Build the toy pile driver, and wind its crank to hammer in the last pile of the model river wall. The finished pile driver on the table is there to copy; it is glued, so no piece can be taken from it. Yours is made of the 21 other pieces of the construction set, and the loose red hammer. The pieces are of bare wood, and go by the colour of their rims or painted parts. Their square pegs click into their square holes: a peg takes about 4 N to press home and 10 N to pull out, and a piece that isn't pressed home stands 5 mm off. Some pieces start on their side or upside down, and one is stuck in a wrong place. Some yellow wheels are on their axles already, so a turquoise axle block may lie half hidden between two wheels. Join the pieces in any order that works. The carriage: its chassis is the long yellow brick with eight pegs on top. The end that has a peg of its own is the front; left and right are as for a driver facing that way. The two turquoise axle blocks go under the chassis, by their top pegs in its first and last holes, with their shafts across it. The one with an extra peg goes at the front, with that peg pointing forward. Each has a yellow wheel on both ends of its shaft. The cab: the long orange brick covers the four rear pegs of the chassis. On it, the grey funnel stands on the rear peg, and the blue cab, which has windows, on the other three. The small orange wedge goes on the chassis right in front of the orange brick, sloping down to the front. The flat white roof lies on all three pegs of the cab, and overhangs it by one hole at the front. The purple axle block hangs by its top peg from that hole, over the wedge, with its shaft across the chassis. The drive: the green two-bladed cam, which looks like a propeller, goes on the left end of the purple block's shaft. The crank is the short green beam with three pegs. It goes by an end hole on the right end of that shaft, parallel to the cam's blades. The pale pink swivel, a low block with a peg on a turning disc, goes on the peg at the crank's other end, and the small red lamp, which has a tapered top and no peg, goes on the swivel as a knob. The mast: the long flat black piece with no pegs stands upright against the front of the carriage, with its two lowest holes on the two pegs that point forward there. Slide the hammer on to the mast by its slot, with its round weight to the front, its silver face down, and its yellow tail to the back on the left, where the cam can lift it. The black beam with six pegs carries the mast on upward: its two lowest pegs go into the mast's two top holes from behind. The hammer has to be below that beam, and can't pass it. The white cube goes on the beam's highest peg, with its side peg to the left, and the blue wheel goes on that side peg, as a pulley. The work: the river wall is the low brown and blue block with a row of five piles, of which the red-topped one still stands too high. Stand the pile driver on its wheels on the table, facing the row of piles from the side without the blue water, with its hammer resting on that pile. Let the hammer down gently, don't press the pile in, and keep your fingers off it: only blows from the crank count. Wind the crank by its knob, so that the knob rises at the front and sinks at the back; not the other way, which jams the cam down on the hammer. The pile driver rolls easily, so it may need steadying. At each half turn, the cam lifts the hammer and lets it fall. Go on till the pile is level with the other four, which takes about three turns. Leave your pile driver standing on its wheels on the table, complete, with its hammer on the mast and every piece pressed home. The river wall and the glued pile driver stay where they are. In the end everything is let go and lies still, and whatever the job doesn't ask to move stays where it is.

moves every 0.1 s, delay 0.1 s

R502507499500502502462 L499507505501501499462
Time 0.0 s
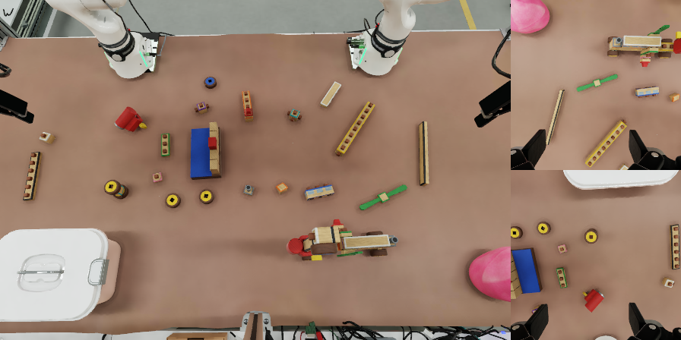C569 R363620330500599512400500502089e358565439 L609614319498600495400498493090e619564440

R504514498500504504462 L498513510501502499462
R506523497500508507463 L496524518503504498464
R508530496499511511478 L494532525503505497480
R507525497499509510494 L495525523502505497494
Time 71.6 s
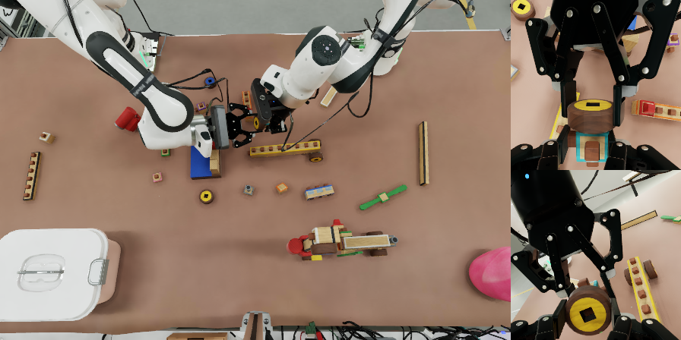C569 R495688367590532529510550414052e371585407 L499693367466594506476485596043e599571429

R510499512500497498490 L489490494
R510499512500497498490 L489490494
R508499509 L491492494
R506499506499498498490 L493493495
R504499504 L495495495
R502498502499499498490 L497496496499500501490
R500498500 L499498496
R498498497 L501499497500500500490
R498498497 L501500497
R498498498 L501500498
R498498498 L501500498
R498498498 L501500498
R498498498 L501500498
R498498498 L501500498
R498498499
R498499500
R498499500
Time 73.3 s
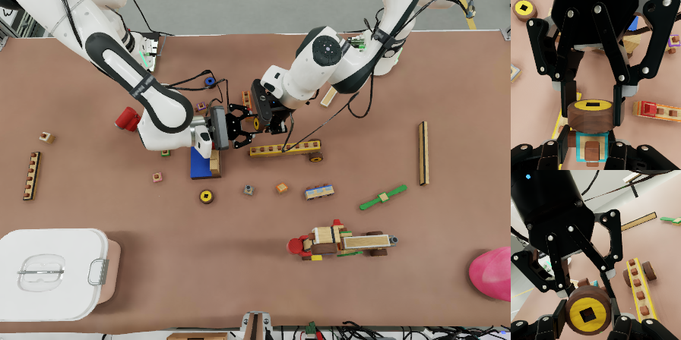C569 R495687366590531529511549414052e371586406 L499692366465594505475485596043e599571429

R498499501
R498499501
hold
L502501501
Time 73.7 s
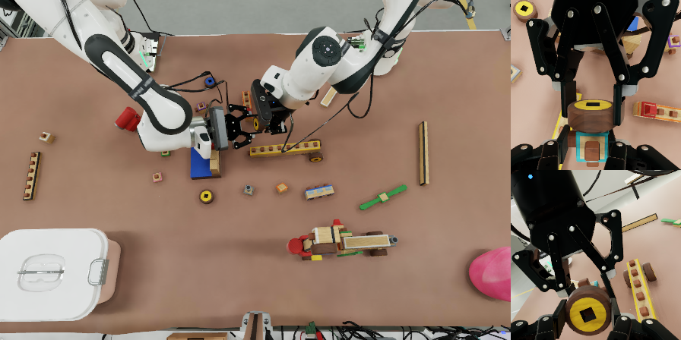C569 R495687366591530529512549414052e371586406 L499692366465594505475485596043e599571429

L502501501
L502501501
L502501501
L502501501
L501500501
hold
L501500500500500500532
L500500500500500500532
L501500500500500500532
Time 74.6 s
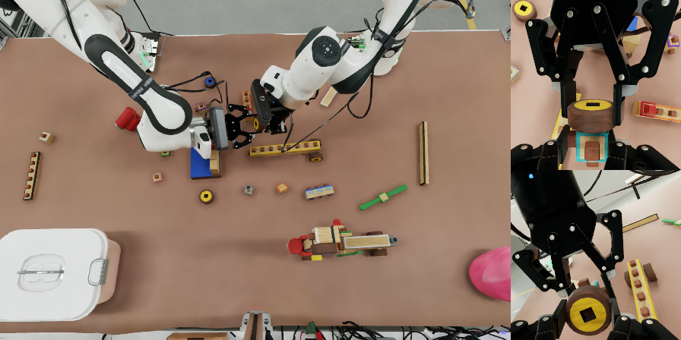C569 R495687366591530530512549414052e371586406 L499692366465594506476485596048e599571429

L500500499499500501523
R500501502 L499498498499500501511
R501502503 L498498499
R501502503 L498497499
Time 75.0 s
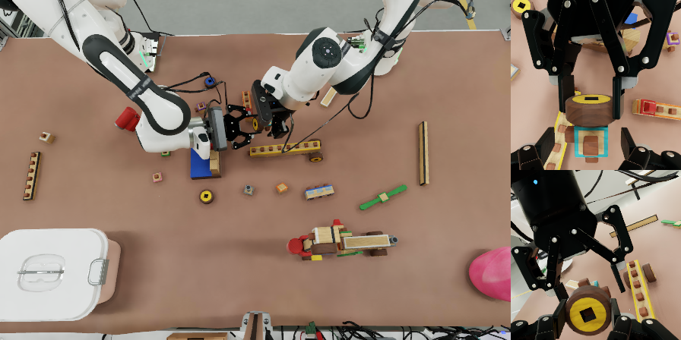C569 R495687366591530530512549413052e370586406 L500693366466594507476485596075e599571429

R501502502 L498497499
R501502501 L498498499
L498498500
L499498501
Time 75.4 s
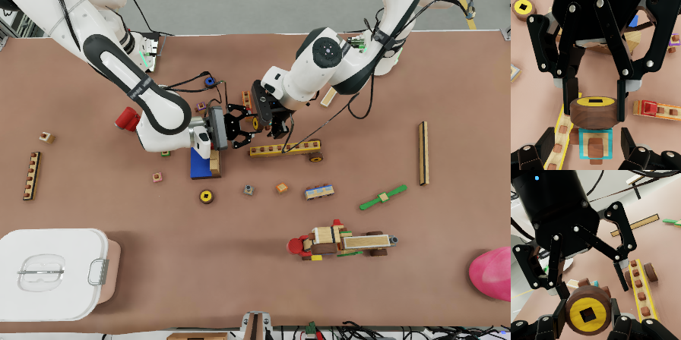C569 R495687366591530530513549414052e370586406 L499693366465594506476485596075e599571429

L499499502
L499499502
L499499502
hold
hold
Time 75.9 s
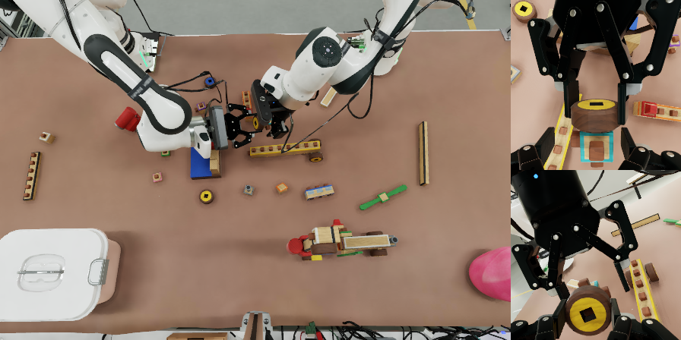C569 R495687367590530530513549414052e371586406 L499692366465594506476485596075e599571429

hold
hold
hold
hold
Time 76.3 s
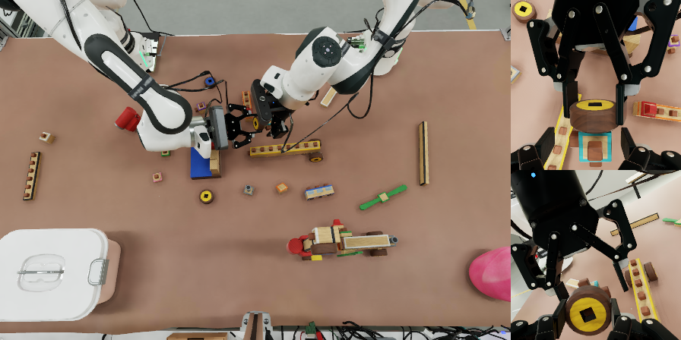C569 R495687367590531530512549413052e371586406 L499692366465594506476485596075e599571429

R494501493500501504490 L503493500
R489502488499501507490 L506486500
R481501479498502511490 L510476499
R475497473498502515490 L514467499
R471493468497502518490 L519466501
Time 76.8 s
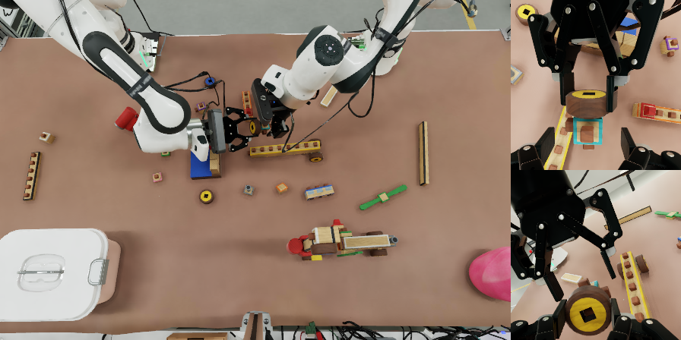C569 R490690362587539529506549413052e371584408 L500689365464593505475485596075e600570431

R468491466497502521490 L521468502
R475491472497502517490 L518476503
R474492473497503517490 L525482505
R473495472497503518490 L531486506
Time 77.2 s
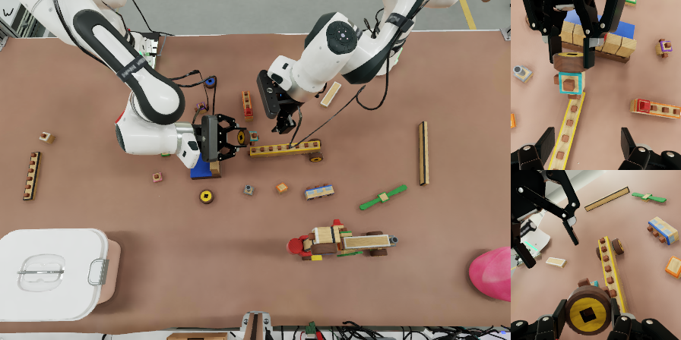C569 R481687352579556525495547412052e371580412 L504681364464593505475485596075e603567436

R475498476498503517490 L531489505
R474498473498503517490 L535488505
R472499470497503518490 L537487505
R475501474498503516490 L533488505
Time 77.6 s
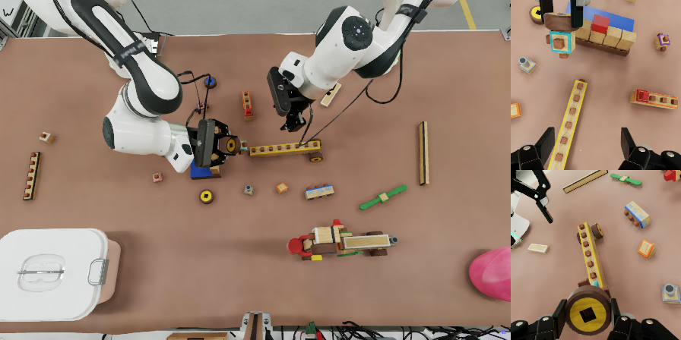C569 R474686344569569522485543411052e372578415 L510679364464593506476485596075e605565440

R474502472498503516490 L530489505
R472505472498503518490 L526489505
R477506478499502515490 L520491504
R476508477499503516490 L515492504
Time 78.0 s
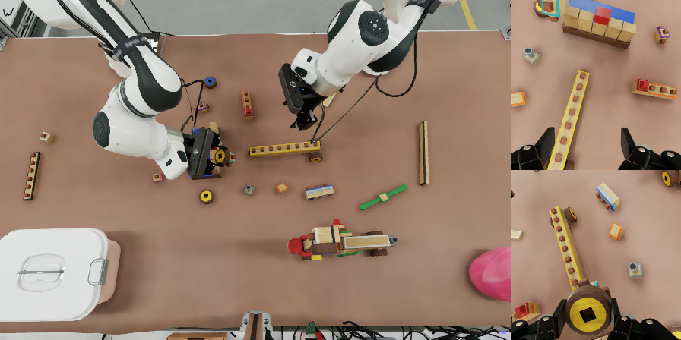C569 R465686335555582516474535410052e373578416 L517677365464593505476485596075e607564445

R473511476499503517490 L510494503
R479511482500502513490 L508495503
R479516480500502514490 L507495503
R477521477499502517490 L506495503
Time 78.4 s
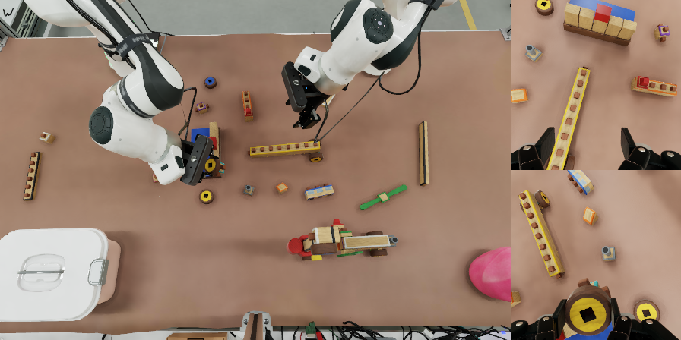C569 R457687327541591510464526410052e376579416 L519677365465593505476485596075e608563447

R475528475498503520490 L506495502
R477532474498504521490 L504496501
R481537477498504520490 L502498501
R484538481499503519490
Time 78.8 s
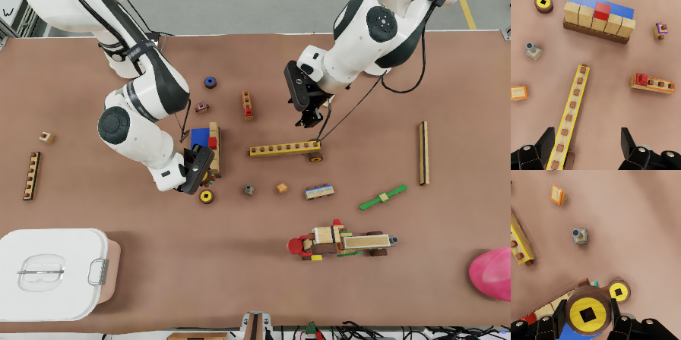C569 R450692321524597504456514411052e379581414 L520675365465593506476485596075e609563448

R488533486500502514490 L499501501
R491531491500502512490 L498501501
R492528494500501511490 L498501500
R492527496500501510490 L498501500
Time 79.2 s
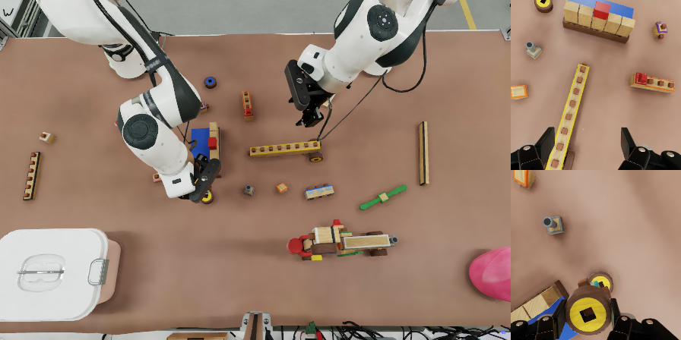C569 R447699317510599500452505412052e383585412 L521675366465594506476485596075e609563449

R494524498501501509490
R495522498502500506490
R495521499502500504490
R494521499503500503490
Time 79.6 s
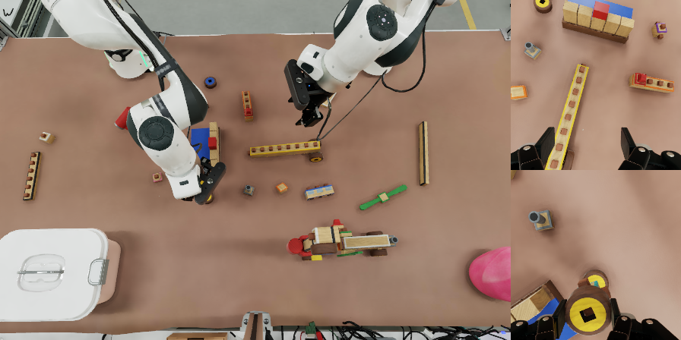C569 R447703316504600498451500413052e386588411 L520675366465594506476485596075e609563449

R493521499502500503490
R495521499502499503490
R496518499502499502490
R497516499
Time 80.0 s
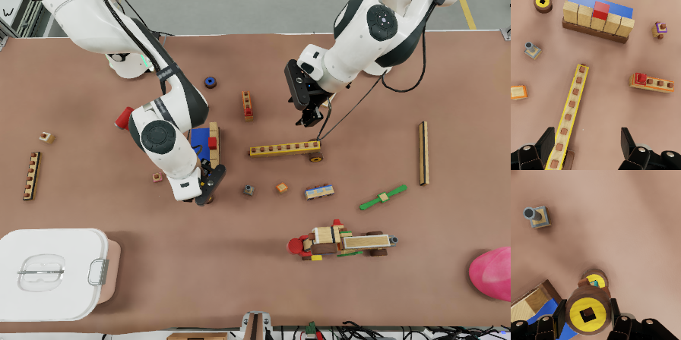C569 R446706316503600499450501413052e387589410 L521675366465594506476485596075e609563449

R497513498
R497512498
R497512498
R497512499
R497512499
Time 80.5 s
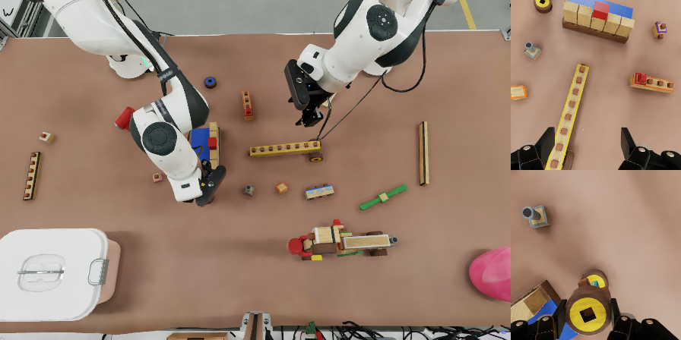C569 R446707316503600499450501413052e387589409 L521675366465594506476485596075e609563449

R498508499
R499504499
hold
R499497501
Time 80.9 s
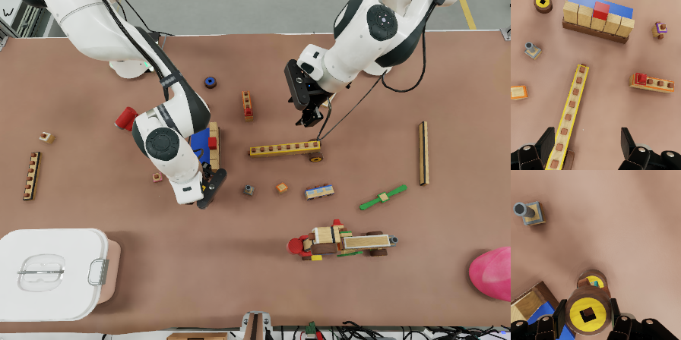C569 R446710315502600500450501413052e388591408 L520675366465594506476485596075e609563449

R499497502
R498498503
R498498503
R498498503
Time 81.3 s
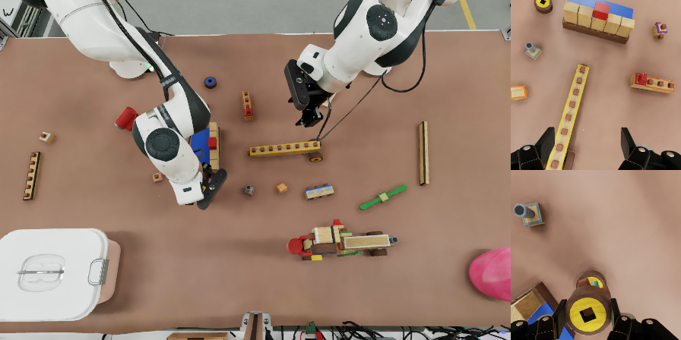C569 R446710315502600500451501413052e388591408 L520675366465594506476485596075e609563449

R498498502
R499498502
R499498502
R499498502
R499498502
R499499502
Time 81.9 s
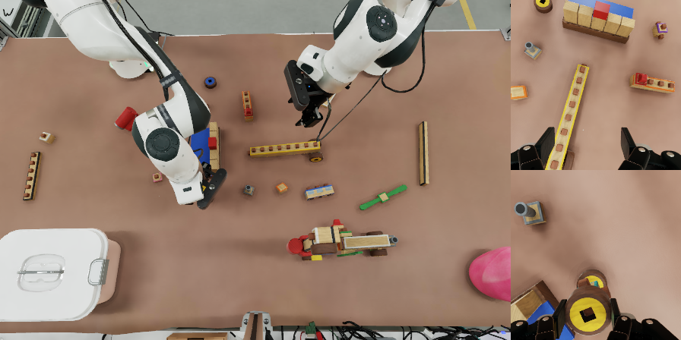C569 R446709315502600500451501413052e388591408 L520676366465594506476485596075e609563448

hold
R499501502
R499501502
hold
hold
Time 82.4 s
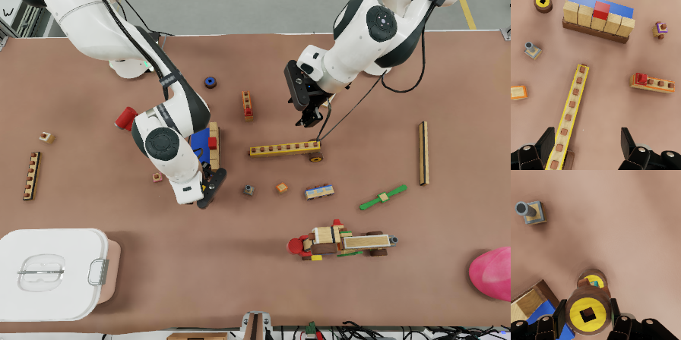C569 R446709316501600501451501413052e388591408 L520676366465594506476485596075e609563448

R500503500
R500507500
R501510499
R501512498
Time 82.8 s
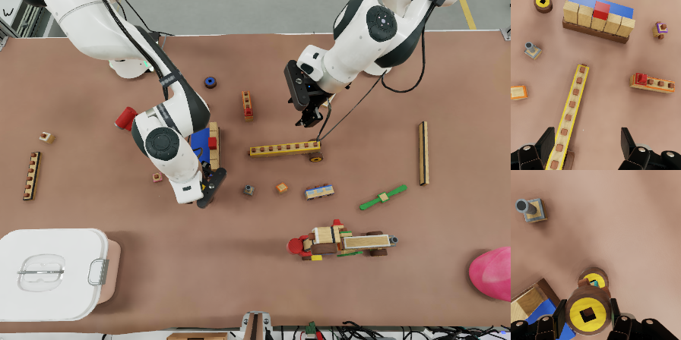C569 R445710317501600501451502413052e388591408 L520675366465593506476485596075e609563448

R503510497
R504509495
R504509494
R504508494
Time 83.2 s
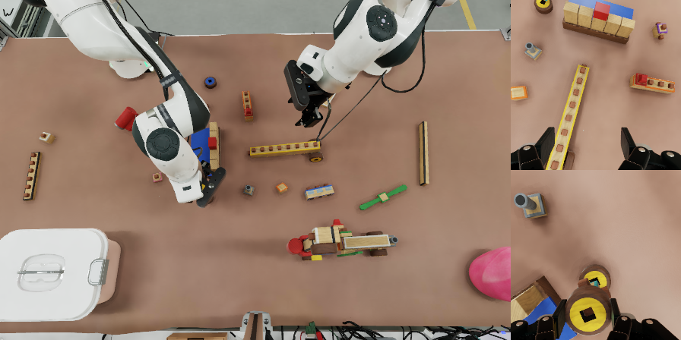C569 R444711318501600502451502413052e388591408 L520675365465593506476485596075e609563448

R505508493
R505508493
R505508493
R505508493
R505508493
R504508494
R503506495
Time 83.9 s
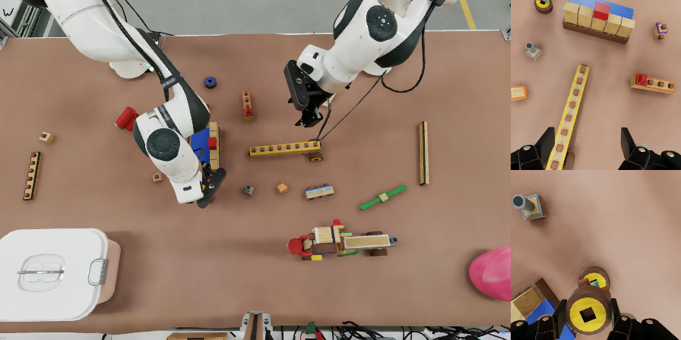C569 R445713317501600501451501413052e388591408 L520675365465593506476485596075e609563448

R503503496
R503500497
R502499497
R501500499
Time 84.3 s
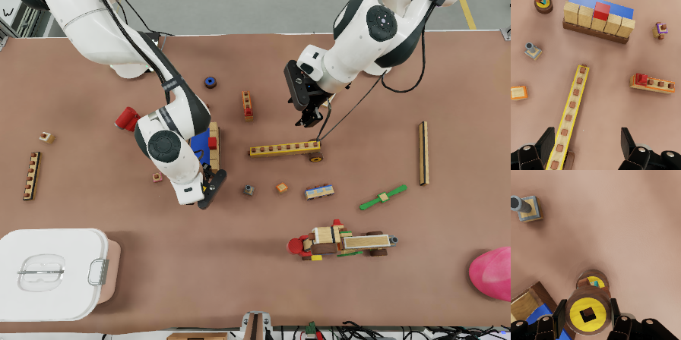C569 R445714316502600500451501413052e388592407 L520675365465593506476485596075e609563448

R501501500
hold
R500502501
R500502501
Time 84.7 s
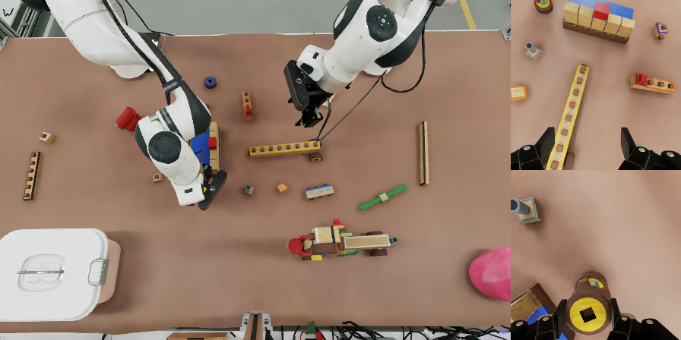C569 R446714316502600500451501413052e388593407 L520675365465593506476485596075e609563448

R500502501
R500502501
R500502501
R500502501
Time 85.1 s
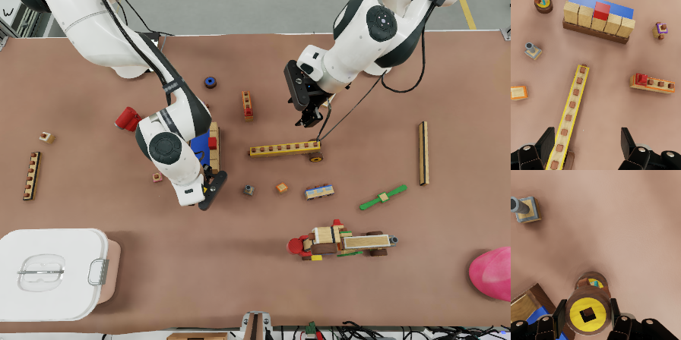C569 R445715316502600500451501413052e388593406 L520675365465593506476485596075e609563448

hold
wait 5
R500501501499501500490
R499506503500501501490
R498512505
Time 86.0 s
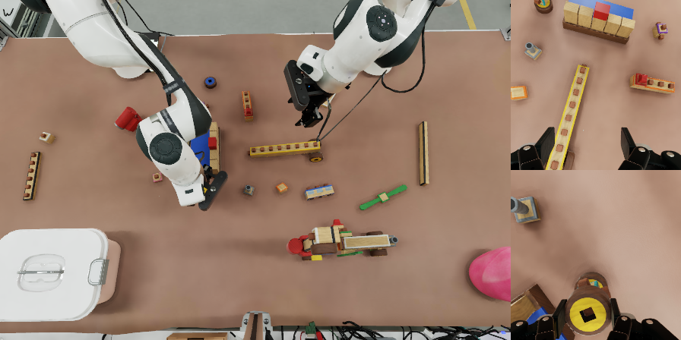C569 R446715316502600500451501413052e389593406 L520675365465593506476485596075e609563448

R496516507502501501490
R495520509502501502490
R495519509503501501490
R495516509
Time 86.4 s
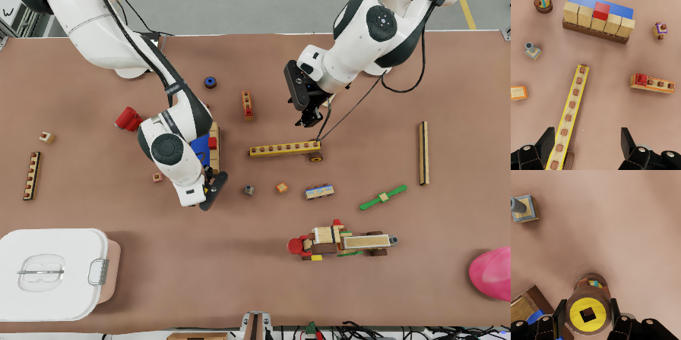C569 R446717316501600500451501413052e389594406 L520675366465593506476485596075e609563448

R495516508
R497508505501501501490
R500499501500501500490
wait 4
R499495501 L497492501499498499489
R499490501 L493485503497496497489
R499481501 L490469505496493496489
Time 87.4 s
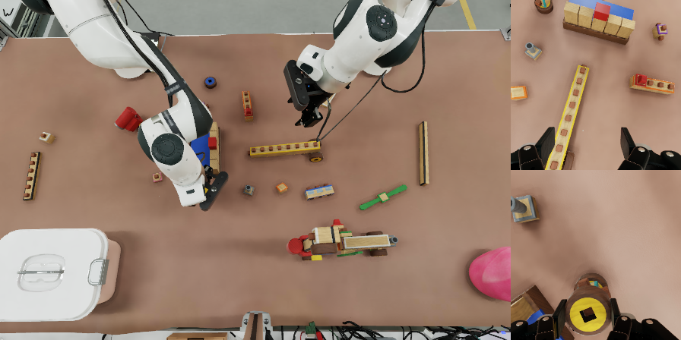C569 R446717316501600500451501413052e389594406 L520675365465593506475485596069e608563449

R499471501 L490457508494492494500
R499469503502503499490 L494447509493492494500
R498470506503505499490 L498443509492492494500
R498474508505506499490 L502443509492492494500
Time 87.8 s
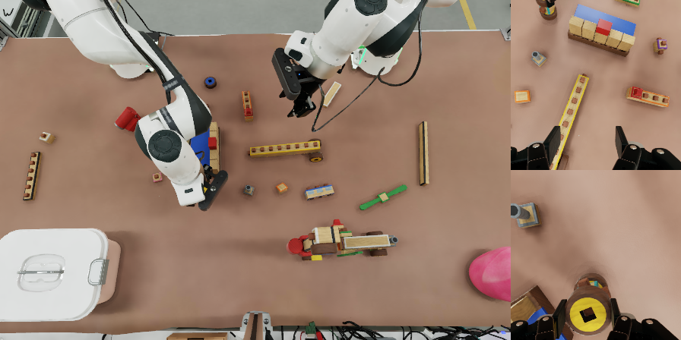C569 R446711314502600499451500413052e388592407 L513665367467594501467488594064e609563452

R498482508505505498490 L506459506493494494500
R500481509507507497490 L506462506493494494500
R502478510508510496490 L504461506493494494500
R502474511509512496490 L502456506493493494500
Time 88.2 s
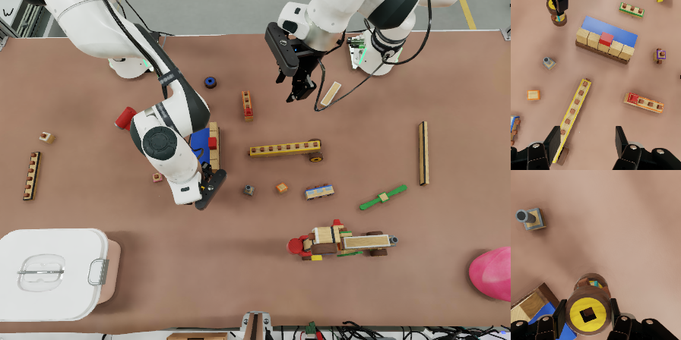C569 R446706315503600502446503416052e388590409 L511650369471596494460494591064e610562460

R502476510508510496490 L503462505494494495500
R505468513510513495490 L500452506492491494500
R509460517513517494490 L498443508490489493500
R513453521516520493490 L493436510488486492500
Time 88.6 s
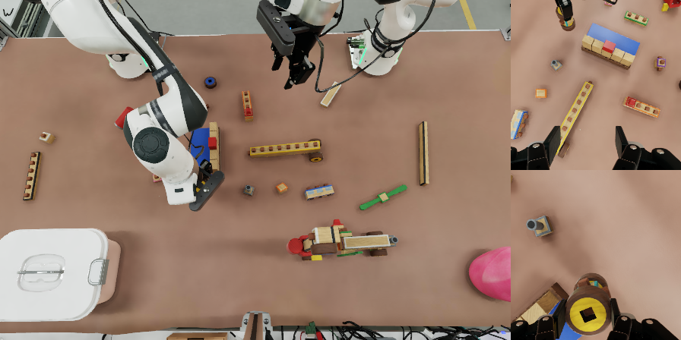C569 R448701316506600507438509422052e387589409 L508640371474596489454498589064e610562463

R516449523517521493490 L490433512487484493500
R519450525517522493490 L489445512486483493500
R521452526518522494490 L490457510486482493500
R522456528519522495490 L490477508486482494500
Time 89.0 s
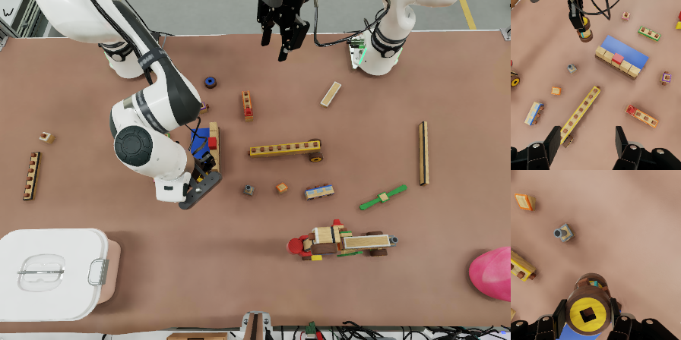C569 R453686322515597520423524442052e385588410 L502621376484595474439511578064e609562466

R523458528519522495490 L489491507486483494500
R524461528519522496490 L488511505486483495500
R524463529520521496490 L486525504487484495500
R523466529520520497490 L487538501488485496500
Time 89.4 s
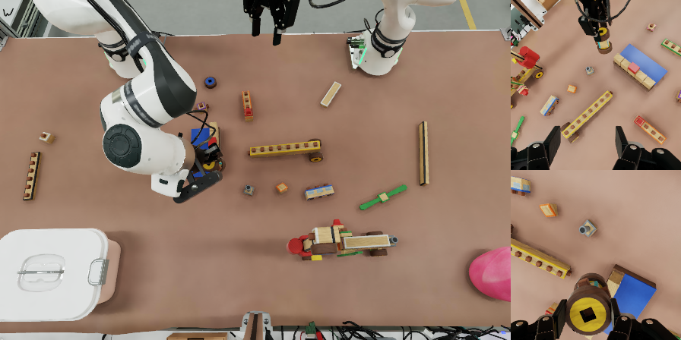C569 R459677329523593530414533462052e385587410 L498619380493592461427522565064e606563467

R522469527519518498490 L489546498489487497500
R517475522516515498490 L492542496491491498500
R518477521516514498490 L493543494491492499500
R519478522517515498490 L493544492490493499500
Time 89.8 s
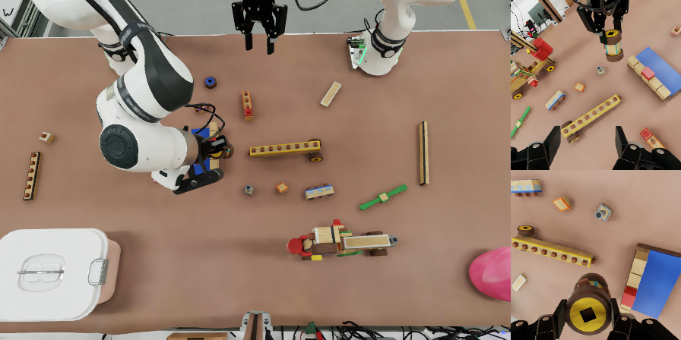C569 R465670336530587539409538485052e385587410 L495632381503587451419531550064e603563461

R517481520516513499490 L494538493491494499500
R519481522517514499490 L494538492493495499500
R522480524519515500490 L496535490493495499500
R525481526522516500490 L499531487495497499500
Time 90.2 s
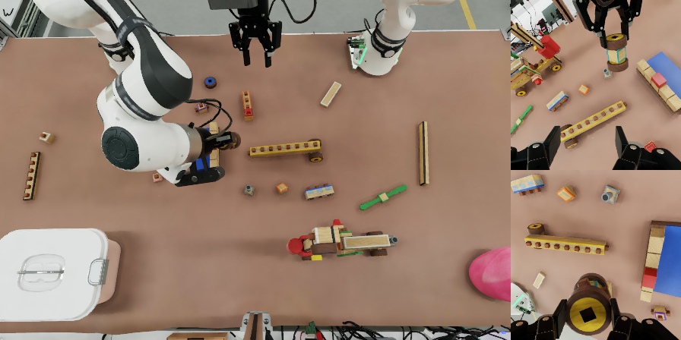C569 R470667341534582545407538501052e385588410 L494641379507583445416535541064e601564453

R526482528524517501490 L499529488497499499500
R526485527524516501490 L499520492
R526487527525516502490 L500512495498502499500
R526488527525515502490 L500505498497502499500
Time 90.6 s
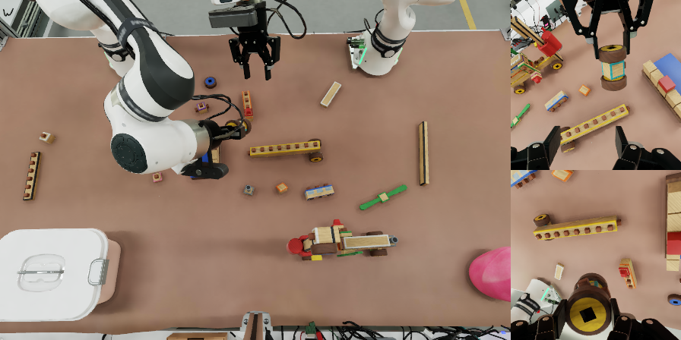C569 R478663350541572556409532527052e386589409 L494649376509583445414535538064e600565445

R527488528526515502490 L500501499496502499500
R526487527525513503490 L500500499496502499500
R523486526523512503490 L500500499496503499500
R517487521519509502490 L500501500497502499500
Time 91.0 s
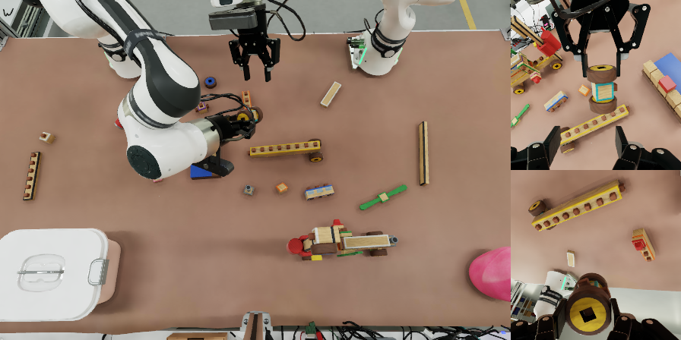C569 R485662356547562563413522543052e387591408 L494649376509582444415535538064e600565444

R514485518516507501490
R511485517514506500490
R510484516513505500490
R509485514512504500490 L501499499
